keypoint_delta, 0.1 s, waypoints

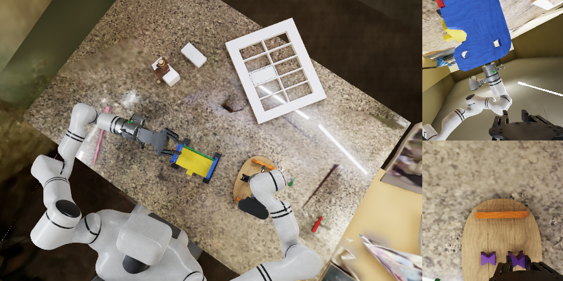R 156 1125 -30, -1 100 -1, -92 -1 40, 25. L -97 911 81, 93 -14 -35, 29 -33 90, 30. Camera 1163, 1 99 11, 100 -1 0

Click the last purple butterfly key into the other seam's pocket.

R501503499475500512520500492 L499500501502499503500502495
